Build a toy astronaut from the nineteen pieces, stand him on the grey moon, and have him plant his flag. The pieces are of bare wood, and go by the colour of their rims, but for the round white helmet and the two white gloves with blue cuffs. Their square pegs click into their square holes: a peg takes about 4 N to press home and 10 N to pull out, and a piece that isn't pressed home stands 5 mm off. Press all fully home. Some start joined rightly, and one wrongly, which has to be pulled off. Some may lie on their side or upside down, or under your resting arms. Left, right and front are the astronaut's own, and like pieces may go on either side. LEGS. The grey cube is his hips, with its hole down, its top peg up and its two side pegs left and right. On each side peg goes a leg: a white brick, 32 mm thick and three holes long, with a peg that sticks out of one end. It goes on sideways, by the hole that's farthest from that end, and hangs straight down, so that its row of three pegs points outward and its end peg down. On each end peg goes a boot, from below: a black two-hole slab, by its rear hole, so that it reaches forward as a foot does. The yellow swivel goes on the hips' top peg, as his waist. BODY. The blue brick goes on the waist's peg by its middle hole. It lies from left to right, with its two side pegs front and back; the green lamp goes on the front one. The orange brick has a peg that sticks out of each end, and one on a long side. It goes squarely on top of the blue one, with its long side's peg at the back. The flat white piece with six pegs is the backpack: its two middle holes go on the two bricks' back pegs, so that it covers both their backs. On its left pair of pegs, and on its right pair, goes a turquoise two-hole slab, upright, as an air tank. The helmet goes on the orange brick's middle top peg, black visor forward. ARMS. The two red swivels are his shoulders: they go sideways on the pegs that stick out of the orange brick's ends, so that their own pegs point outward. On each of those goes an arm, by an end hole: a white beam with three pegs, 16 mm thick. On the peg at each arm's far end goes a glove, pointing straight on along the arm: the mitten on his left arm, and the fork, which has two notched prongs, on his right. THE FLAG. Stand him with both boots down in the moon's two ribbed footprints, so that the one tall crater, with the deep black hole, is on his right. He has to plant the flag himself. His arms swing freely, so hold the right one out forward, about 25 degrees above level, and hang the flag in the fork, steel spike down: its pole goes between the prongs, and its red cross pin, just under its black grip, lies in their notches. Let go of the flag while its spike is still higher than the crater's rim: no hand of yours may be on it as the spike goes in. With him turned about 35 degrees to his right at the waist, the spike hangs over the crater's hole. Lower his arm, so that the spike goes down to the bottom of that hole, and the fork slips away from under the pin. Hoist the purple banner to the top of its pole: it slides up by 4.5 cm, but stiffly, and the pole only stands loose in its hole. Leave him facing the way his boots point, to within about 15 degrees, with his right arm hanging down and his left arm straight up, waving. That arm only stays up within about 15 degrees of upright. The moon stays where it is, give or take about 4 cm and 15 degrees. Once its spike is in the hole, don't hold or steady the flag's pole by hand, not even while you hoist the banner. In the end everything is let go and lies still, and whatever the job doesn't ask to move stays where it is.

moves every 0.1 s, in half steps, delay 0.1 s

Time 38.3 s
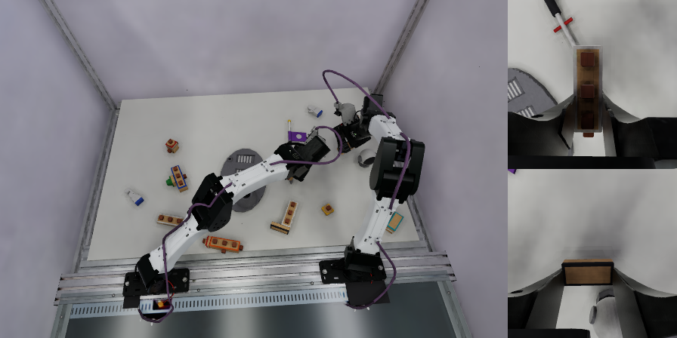C560 R588732411478587543586497551063 L533729383515580559583522448031

R483384532532488469490 L436438523492476462490
R478394529529488470490 L465430520496478460490
R463398528532488469490 L478434516497478458490
R456402524534490468490 L483444511494478459490
R452412518535492471490 L483456507492480462490
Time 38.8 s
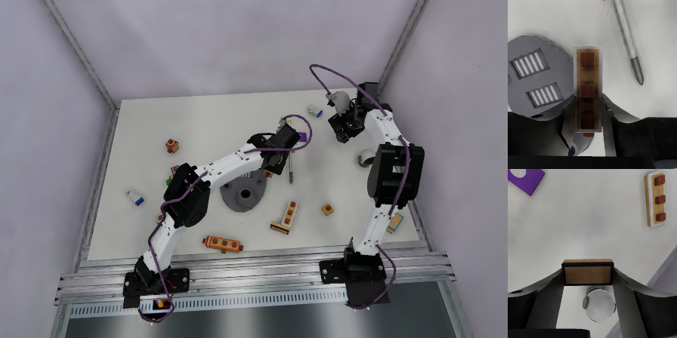C560 R583718416485584552580479556063 L515725384515584552591509460031

R443414515539492473490 L480456508492478464490
R438426506538494475490 L486450511492478462490
R436434503538496475490 L486450509492478462490
R455446504531500480490 L498452508498484470490
R456442502535502484490 L500454509498484470490
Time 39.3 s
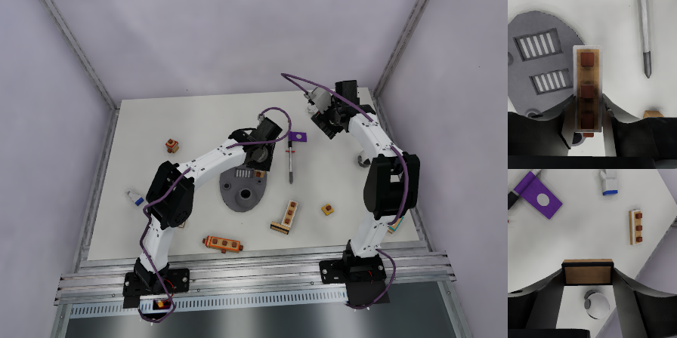C560 R568708417490576564570459559063 L506723384520586546596493472031

R458436499539504486490 L500454509498484470490
R444430491541504485490 L492456507494480468490
R449432494537502490490 L494456511497484471490
R447428493541504494490 L496452512497482471490
R454434485539508498490 L501452507497482471490
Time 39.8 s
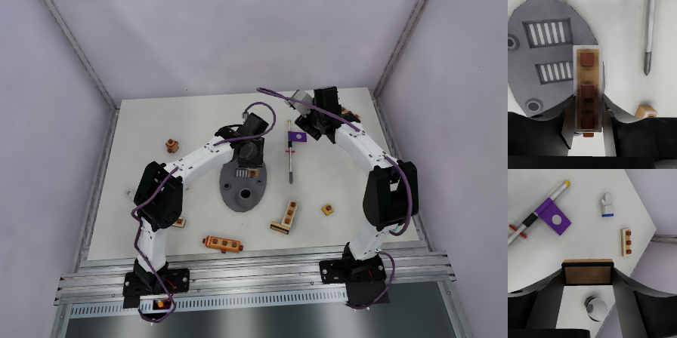C560 R555702415492567574563446556063 L501720383524587543597482484031

R446436474541508499490 L496454503493480469490
R452438480536506500490 L498458504496484473490
R452434475538506504490 L497456505496482473490
R459434470541510508490 L498456504496482473490
R451436459543510509490 L496456500493480469490
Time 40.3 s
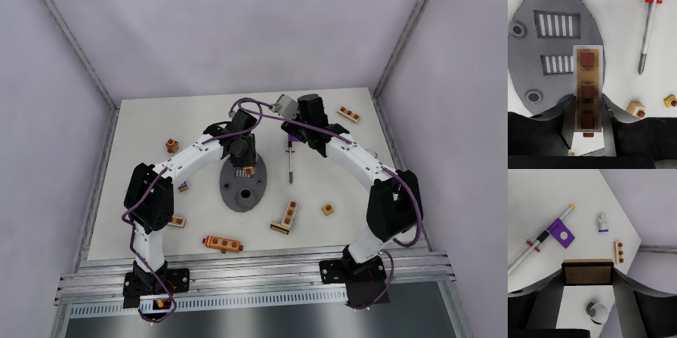C560 R544696410491556583559436549063 L497717383528587541596471496031

R457440466537508510490 L499458502496484473490
R459436465537508515490 L502458505498484474490
R467436460538512518490 L508458506499484475490
R459440445540512518490 L505460503497484476490
R463444454536510518490 L508462506499488479490
